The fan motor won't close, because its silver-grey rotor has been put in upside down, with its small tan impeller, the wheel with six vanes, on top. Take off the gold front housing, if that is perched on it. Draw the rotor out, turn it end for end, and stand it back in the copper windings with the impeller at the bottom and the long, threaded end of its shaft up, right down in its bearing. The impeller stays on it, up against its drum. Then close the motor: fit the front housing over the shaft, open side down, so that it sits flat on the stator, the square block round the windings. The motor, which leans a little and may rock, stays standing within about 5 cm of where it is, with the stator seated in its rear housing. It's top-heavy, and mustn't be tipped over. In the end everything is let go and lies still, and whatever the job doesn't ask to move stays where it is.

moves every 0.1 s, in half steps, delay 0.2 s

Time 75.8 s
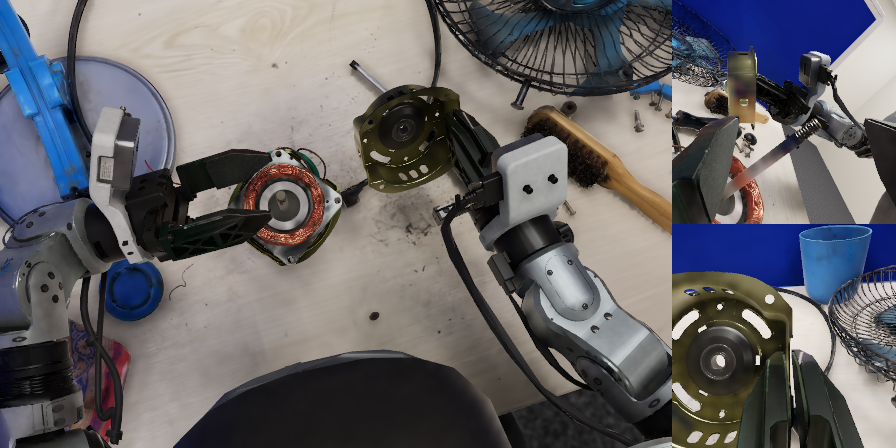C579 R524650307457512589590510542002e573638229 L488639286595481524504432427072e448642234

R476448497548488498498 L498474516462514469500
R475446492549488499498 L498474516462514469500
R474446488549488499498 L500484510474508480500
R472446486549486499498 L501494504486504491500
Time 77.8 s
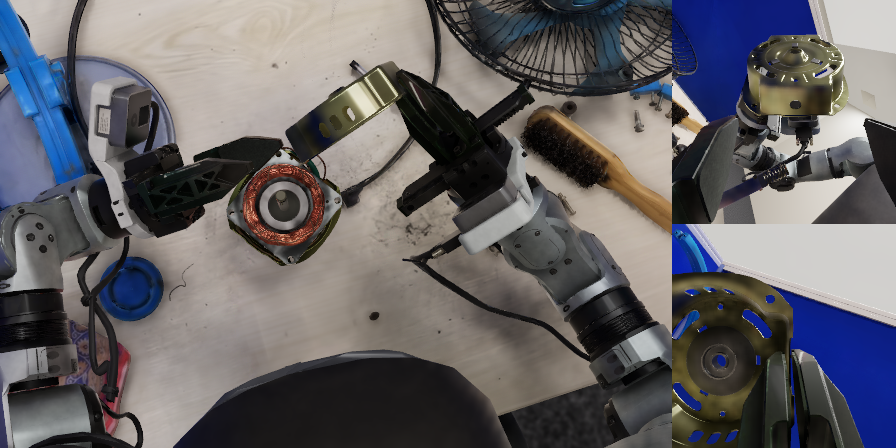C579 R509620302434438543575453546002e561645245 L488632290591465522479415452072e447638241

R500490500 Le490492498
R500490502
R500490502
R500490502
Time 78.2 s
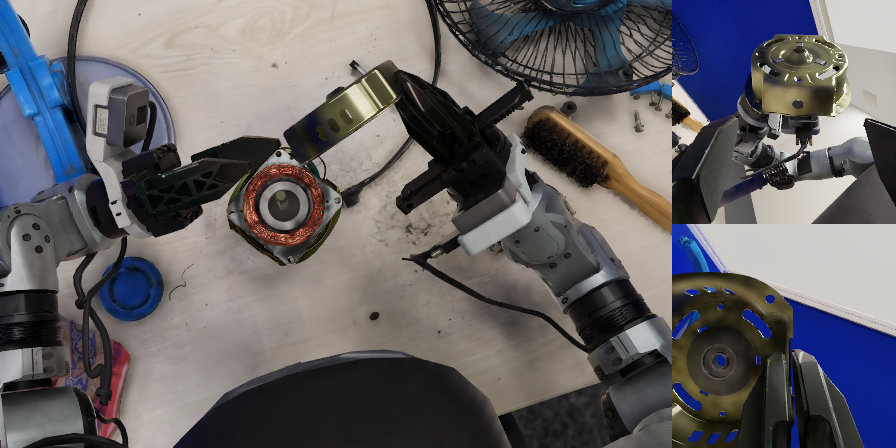C579 R509619302434438542575452545002e561644246 L487632290591465522480415452072e446637241

R502492502
R502494502
R500498500
R502498500
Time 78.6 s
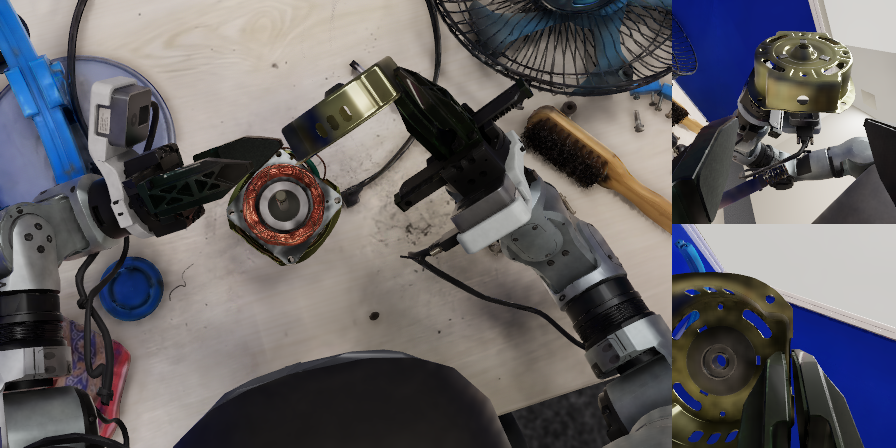C579 R509618302435436541575452545002e560645246 L488632290591465522479415452072e447637241

hold
hold
hold
L514486509502504502500
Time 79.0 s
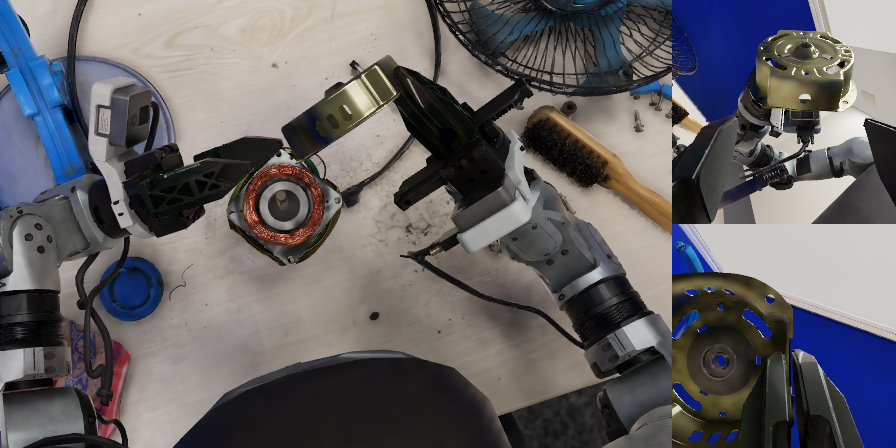C579 R509618302435436541576453545002e560645246 L488632290591465522479415452072e447637242

L529474517503508505500
L540474515501506504500
L541484509
L526488502500502498494
L510492500500500498494
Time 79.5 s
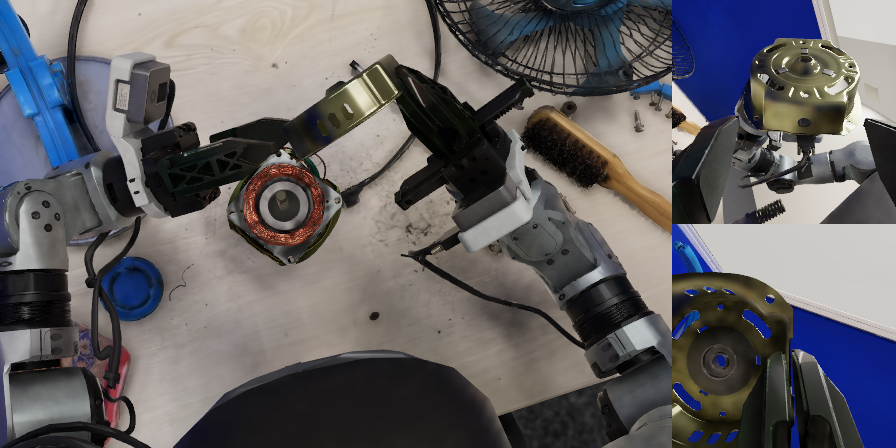C579 R509618302436436541576453545002e560645246 L494628293593468520481415451072e448636245

hold
hold
hold
hold
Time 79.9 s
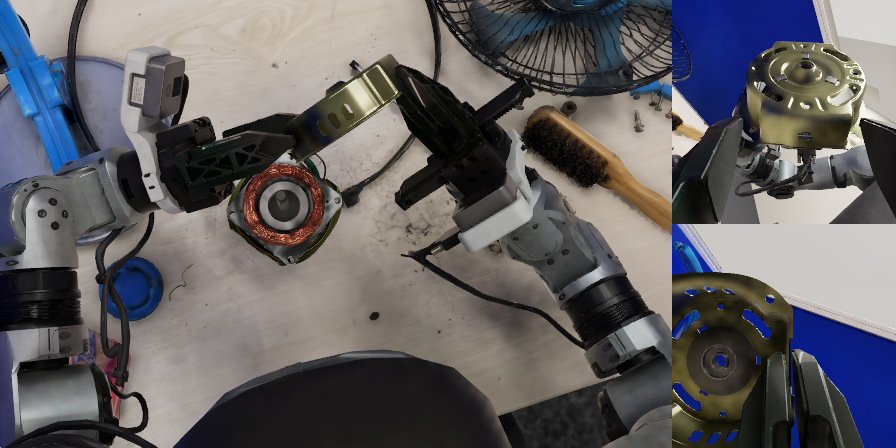C579 R509618302436436541576453545002e560645246 L495628293593468520481415451067e449636245

L500500498500502498495
L500500498500502500495
hold
hold
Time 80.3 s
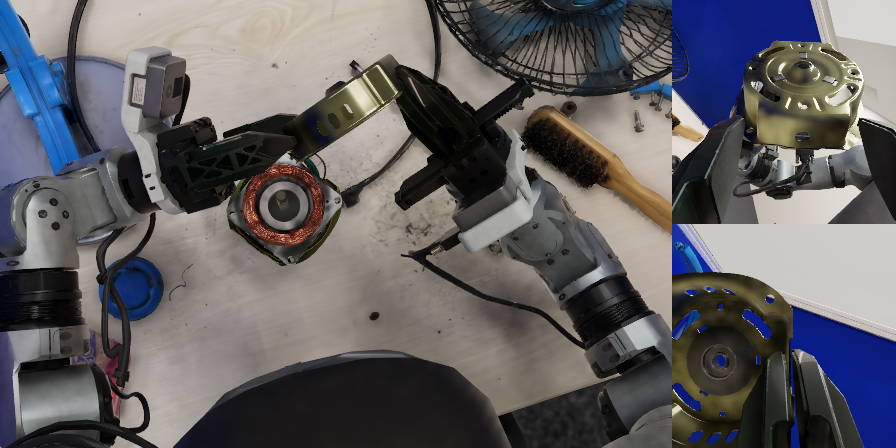C579 R509618302435436541576453545002e560645246 L495627293592466519479415451063e449636245

hold
hold
L500500502502500500473
L500500502500500500473
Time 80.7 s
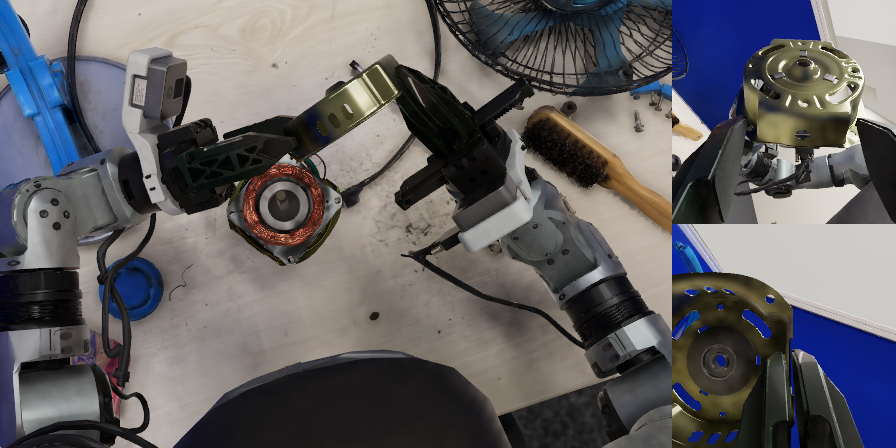C579 R509618302435436541576453545002e560645246 L495628293593467519480415452063e449636245

L498498500500500500481
L498498500500498500481
L498498500500498498481
R500502500500500500522
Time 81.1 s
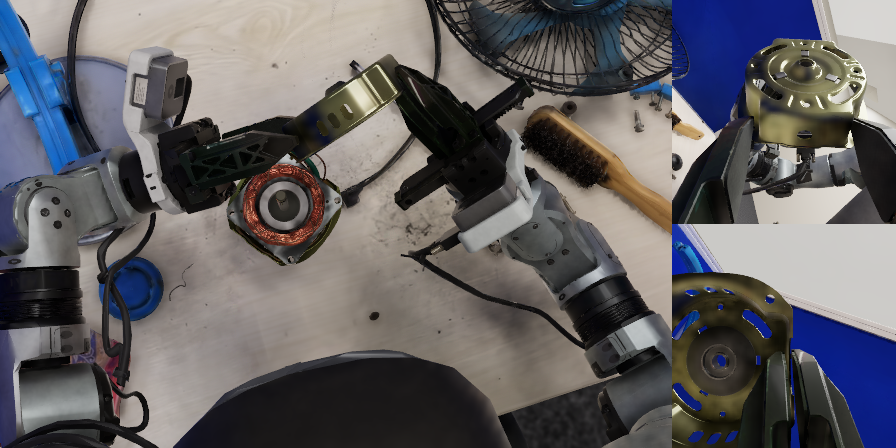C579 R509618302435436541576453545002e560645246 L495628293593467519480415452055e449636245

R500502500498500500522
R500502500498500500515
hold
hold
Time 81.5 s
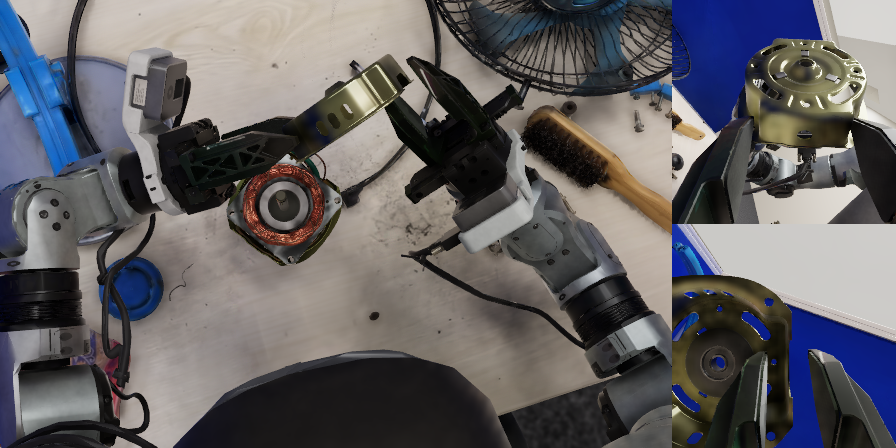C579 R510618302436436541576453545022e560645246 L495628293593467519480415452055e449636245

hold
hold
R512516490
R529530482
R541538472 L501498496503500503490
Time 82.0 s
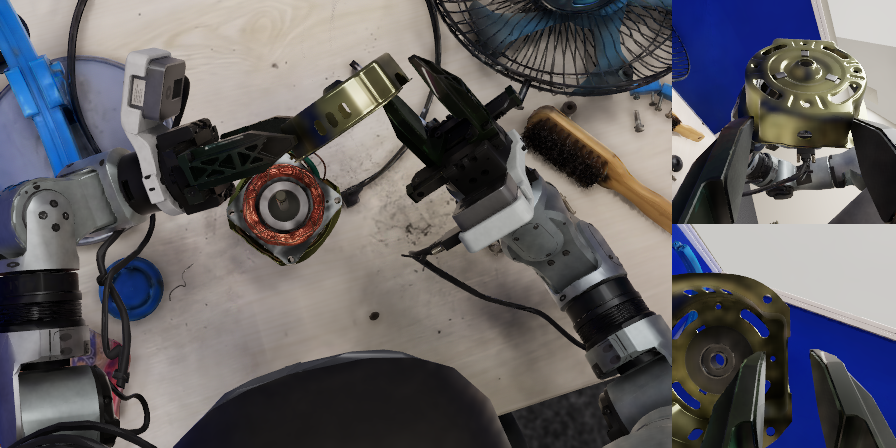C579 R510618302436436542576453545023e561644245 L495628293592467520480415451055e449637245

R544536467 L499496494505500505490
R530522476 L496486481515494516490
R513508489 L495476468521490525490
R505502497 L495466458528488531490
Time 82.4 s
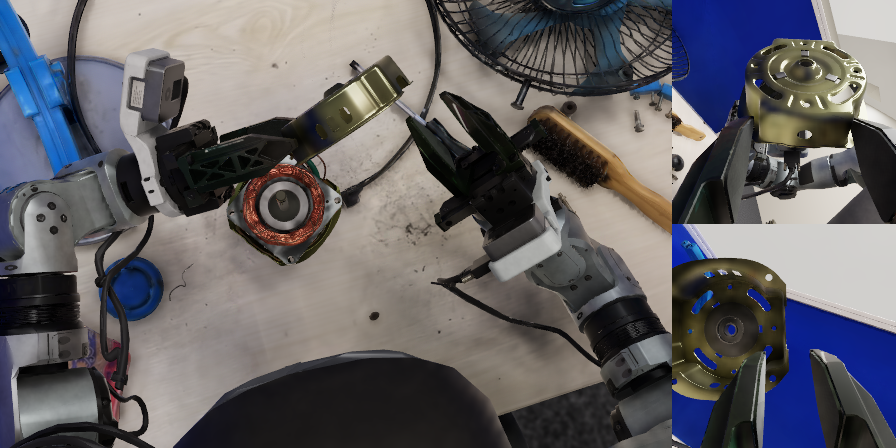C579 R516624298436436542576454546023e562644243 L494627292593469519482416449055e449637244

L496460456530488531490
L493464457530488531490
L491464457530488531490
L491466457530488531490
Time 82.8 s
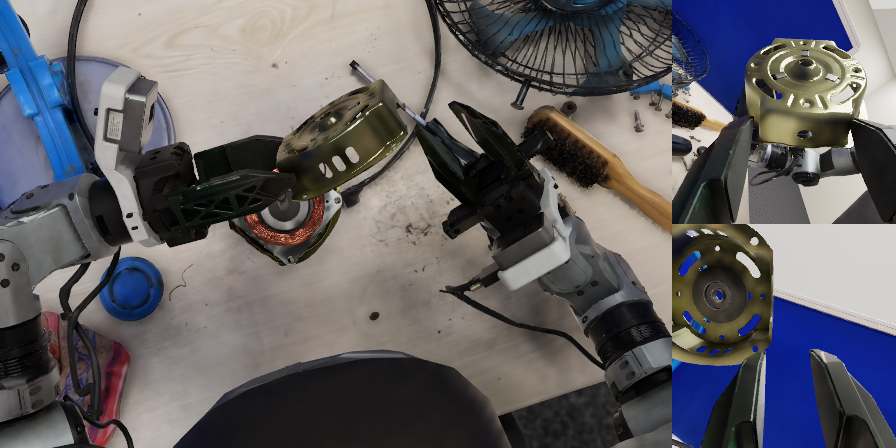C579 R517624297436436542576454546023e563644242 L493622284596484523503424435055e444638237

L493468457530486529490
L493470457530486531490e465478463
L491468457530486531490e461470463
L491474467528486529490
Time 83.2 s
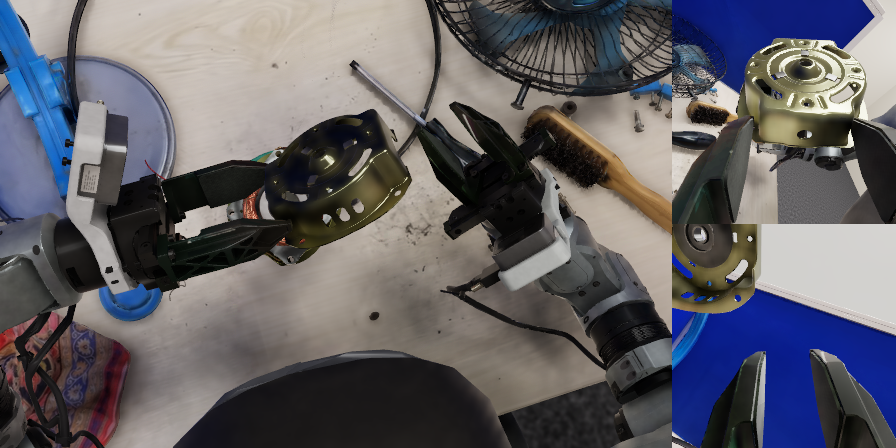C579 R517625297435436542576453545023e563644242 L492618277596497528520438424055e441637232

L492480474529486527490
L486502491528484529490
L481518504528484529490
L477538521528482531490
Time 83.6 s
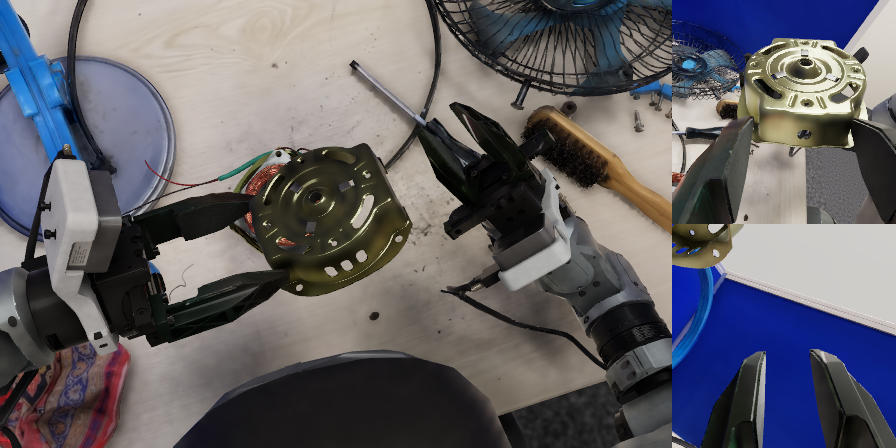C579 R517625297435436542576453545023e563644242 L491614271593509535535458416055e436633226

L475550531527480533490e506516473
L474556535529480535490e506514464
L474554535531480534490
L482536527521486523490
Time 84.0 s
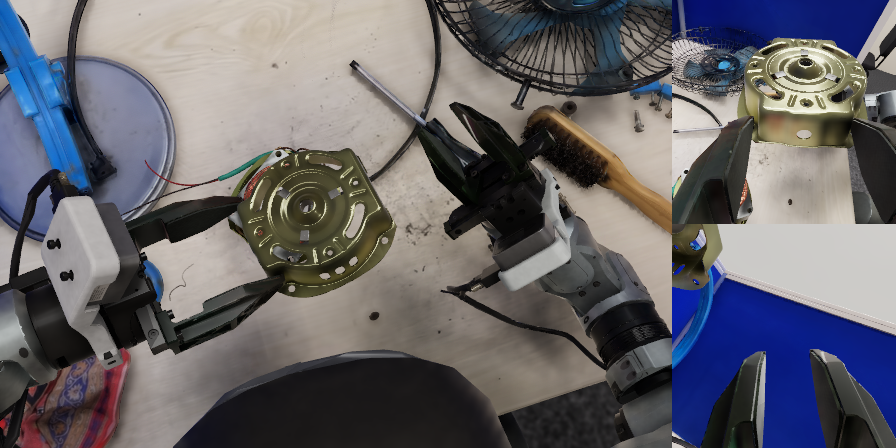C579 R517625297435436542576453545023e563644242 L489620272588519544547480414055e436635223

L483532523518488520490
L485530521516490518490
L483536521516488518490
L488524516511492513490
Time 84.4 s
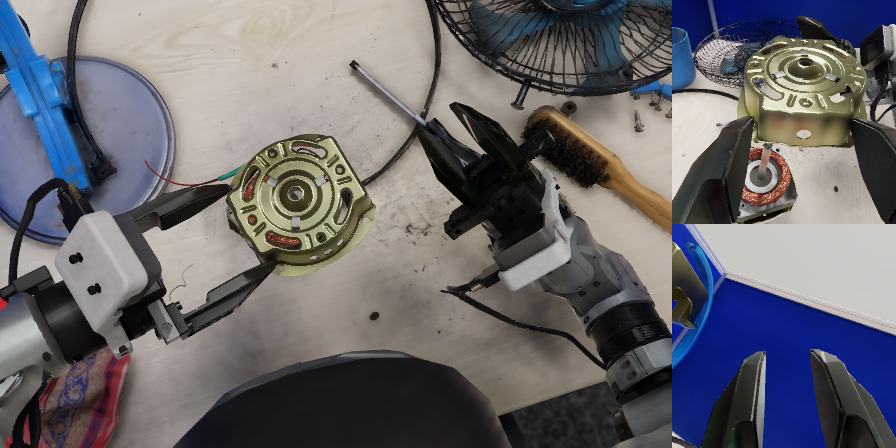C579 R517625297435436542576453545023e563644242 L486627276582524552554498416055e437637218

Re507494506 L491522512506494510490
Re506494508 L492522510503494507490
R494502499 L492524508501494504490e498496483
R496498501 L490522508e498494483
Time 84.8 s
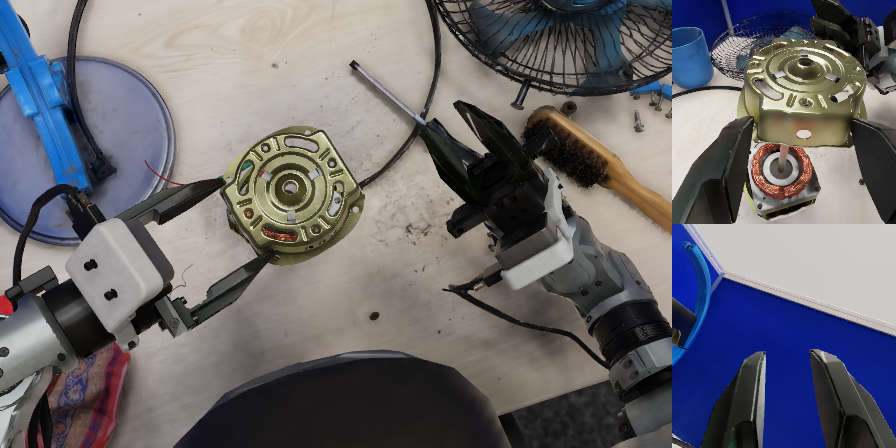C579 R518625297436436542576453545023e563644242 L485631278579525556556507418055e438638215

L490520508
L490520510502496502490
L492522508501496504490
L492516506
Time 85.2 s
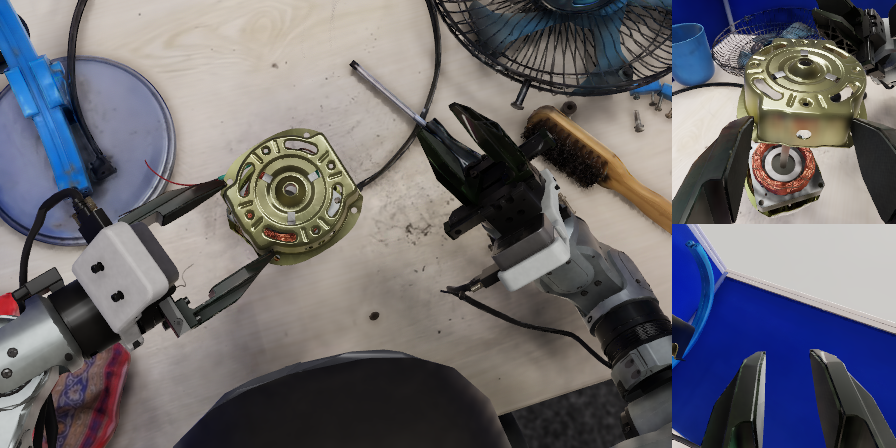C579 R517625297435436542576453545023e564644243 L485633278578525557557509418055e438637213

L493512505
L493510505
L493510505
L493510505
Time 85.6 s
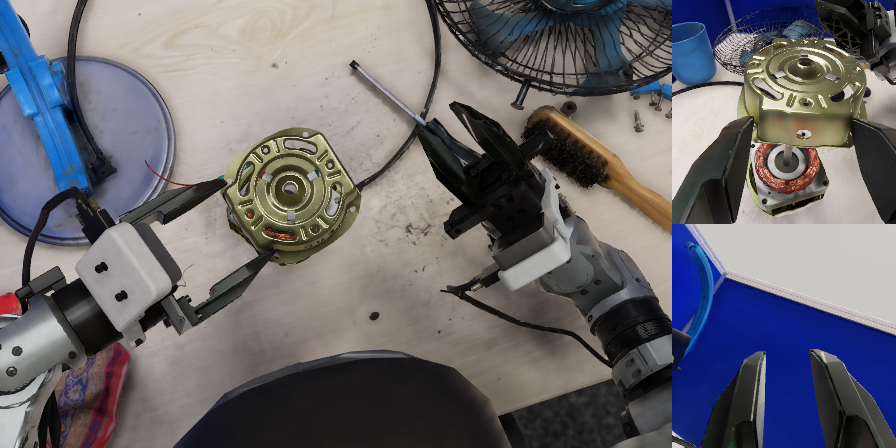C579 R517625297435436542576453545023e564644243 L485635279578525557557510418055e439638213

L493508505
L493506503
L496504501
hold
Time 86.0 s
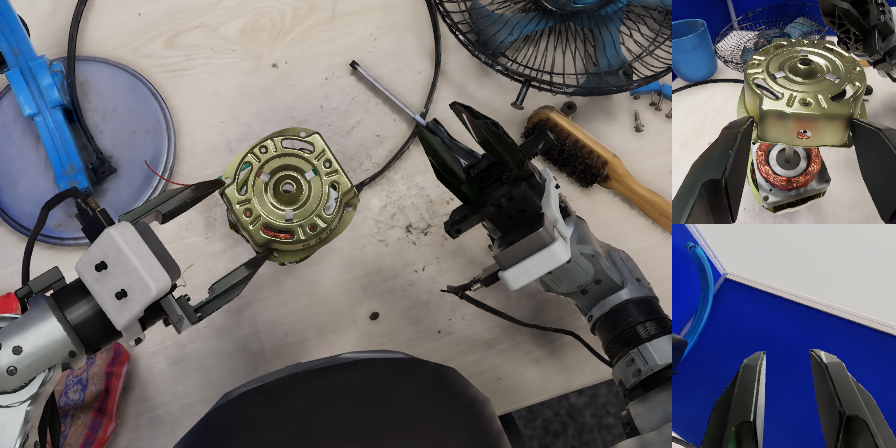C579 R517625297435436542576453545023e564644243 L484635279577526558557510419055e439638212

hold
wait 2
L498504502
L494510501
L496510501
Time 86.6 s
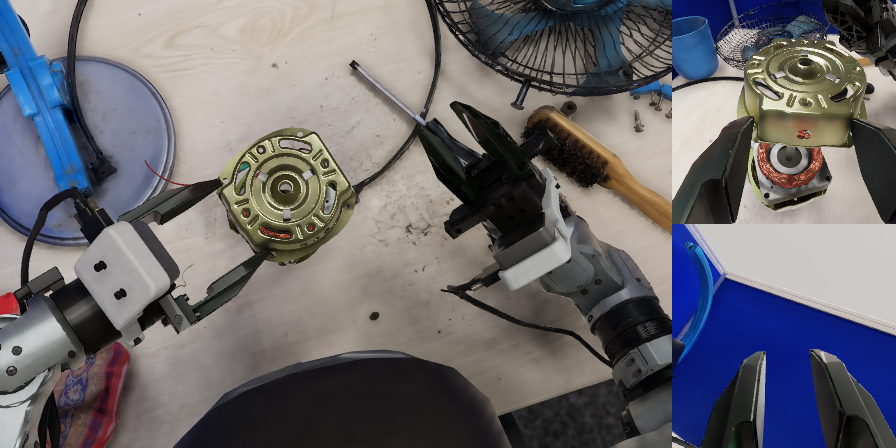C579 R517625297435436542576453545023e564644243 L484636279577526558558510419055e439638212

L498512500
L498512500
L498512500
L500512500
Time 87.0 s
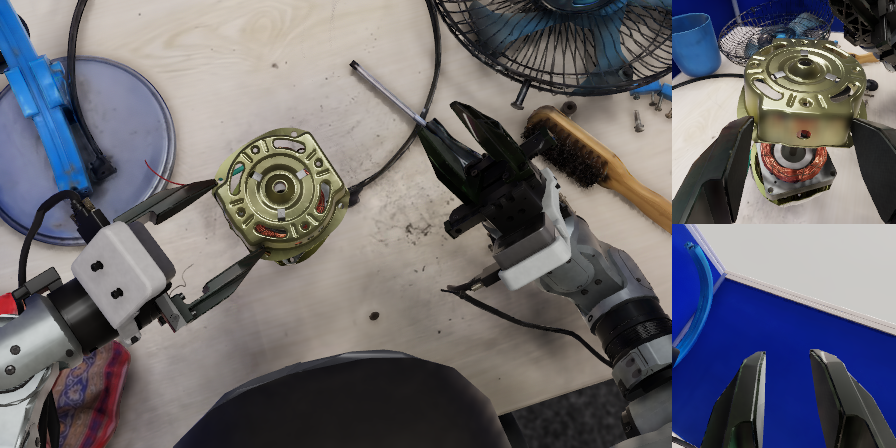C579 R517625297435436542576453545023e564644243 L483638280577527559558510419055e439638211

L502514500
L502514500
L502516500
L502516500
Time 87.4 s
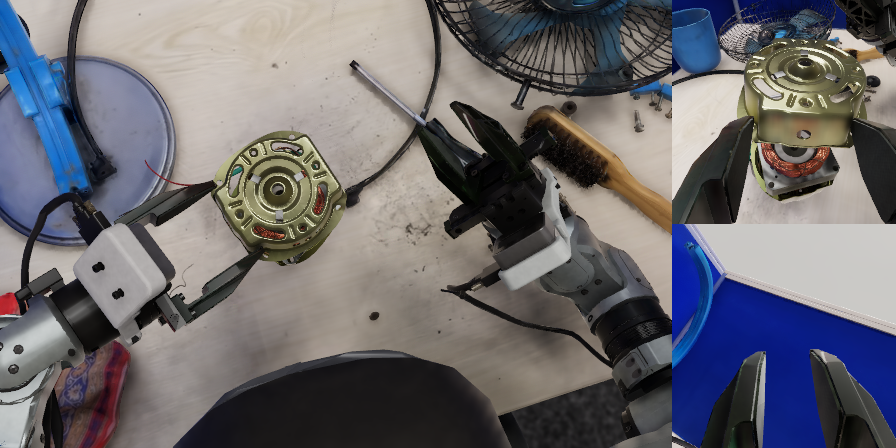C579 R517625297435436542576453545023e564644243 L482640280576526559558510420055e440639210

L502514498
L502514498502498500490
L502516498500496500490
L502516500500494500490
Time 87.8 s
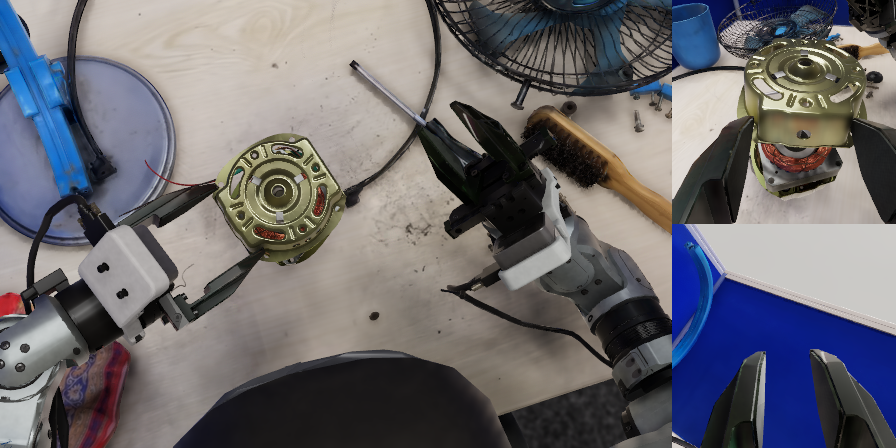C579 R517625297435436542576453545023e564644243 L482643280576526559559510420055e441640209

L504514501500492500490
L504514499502490498490
L507514497502490498490
L509512498502490498490
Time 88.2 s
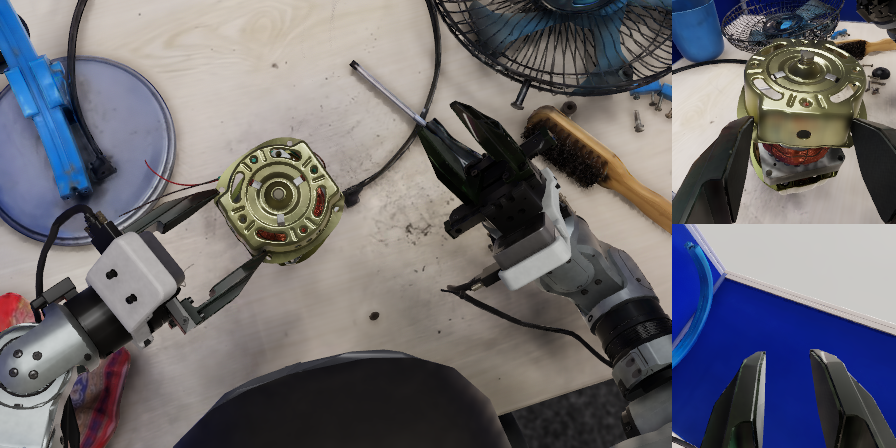C579 R517625297435436542576453545023e564644243 L482646280574527562562509422055e442641207

L508512500502488500490
L509512498502488500490
L507506497502492500490
L507506497502494498490
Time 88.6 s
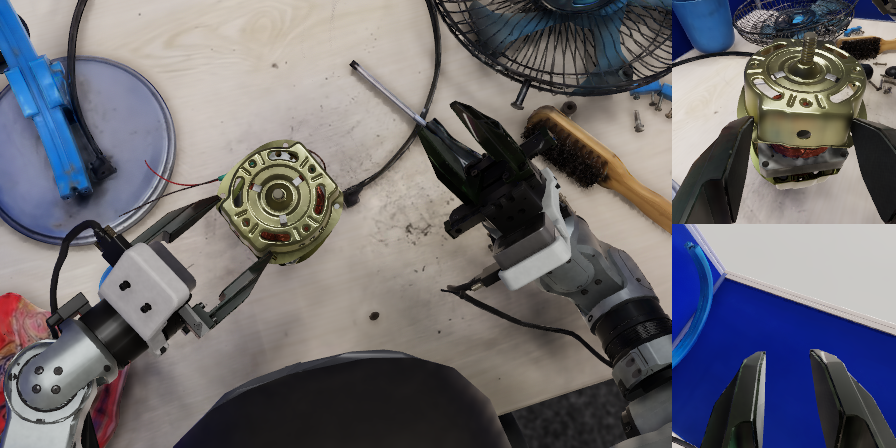C579 R517625297435436542576453545023e564644243 L483649280568526568568509428055e445642204

L509506498502492498490
L509512498502490498490
L506506499502494498490
L508506500502494498490e502498490
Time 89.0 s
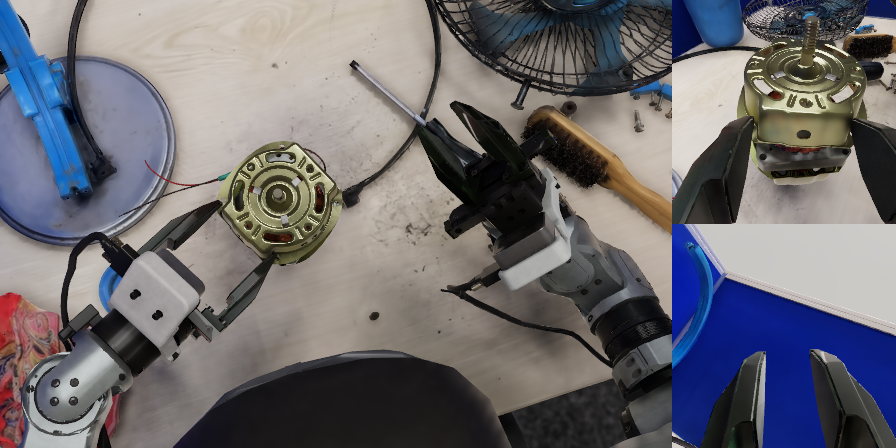C579 R517625297435436542576453545023e564644243 L483651280563526573573509433055e447643202

L507510497502490498490e505498487
L507514497500488498490
L507508497500492498490
L508508500502494498490
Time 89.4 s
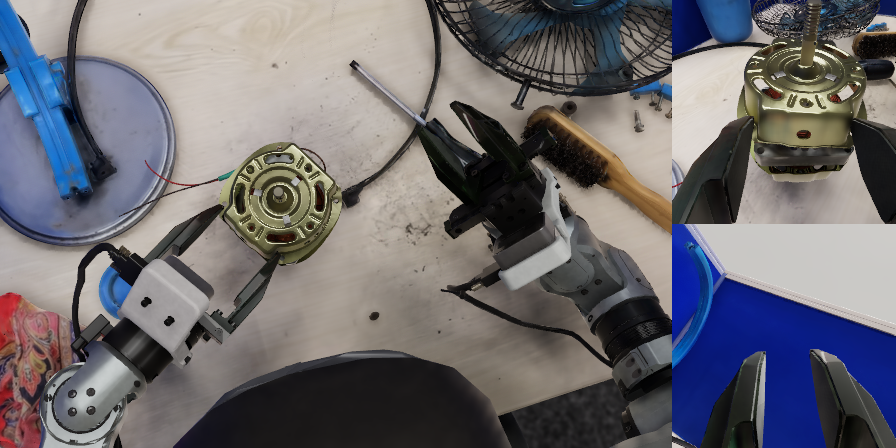C579 R517625297435436542576453545023e564644243 L483653280560525576577510437055e448643200

L507510497502494498490
L507514497500492498490
L507508497
L507508497
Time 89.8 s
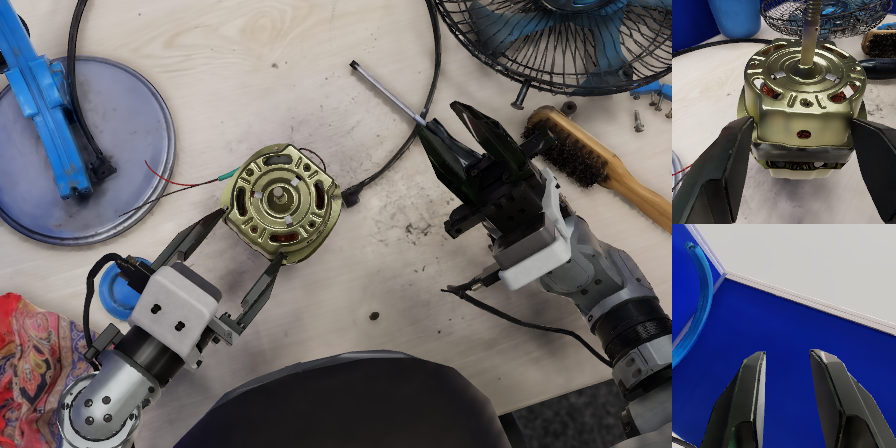C579 R517625297435436542576453545023e564644243 L484655280556525579580510441055e450643198

L507512497500498498490
L507514497
L507514497
L507514497
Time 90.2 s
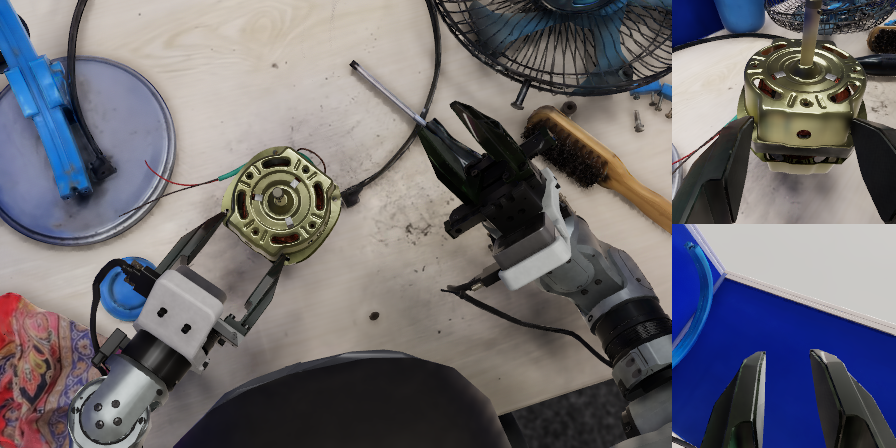C579 R517625297435436542576453545023e564644243 L484657280554525581581510443055e452644197

L507514497
L507510497
L507508495
L505508495
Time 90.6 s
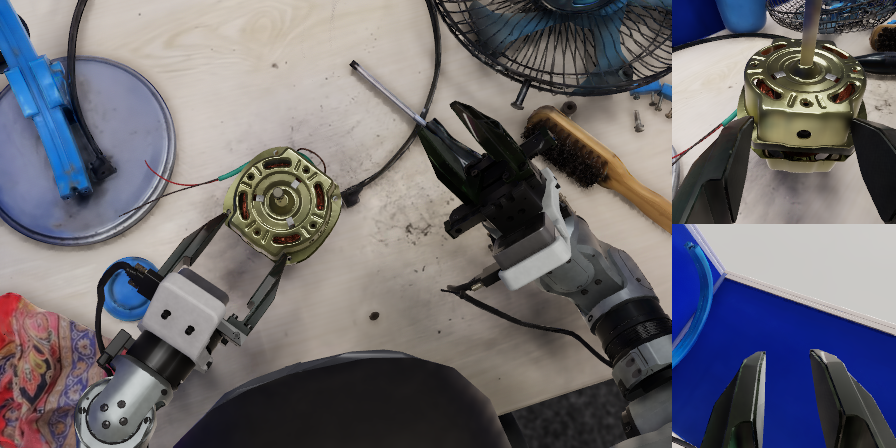C579 R517625297435436542576453545023e564644243 L484659280554523581582510443055e453644197

L505508495
L505508495
L505506495
L505506497
L505504497
L503504497
